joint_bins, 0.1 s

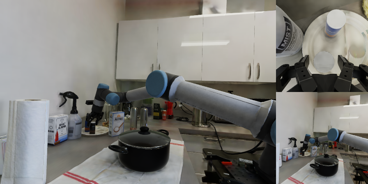R joints -210 -17 28 -120 -87 -11, 909 -346 77, 30 -10 -95, -31 -95 0, 62. Camera 401 528 320, 21 -98 0, -98 -21 4

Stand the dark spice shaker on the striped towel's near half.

128 128 127 128 128 128 186
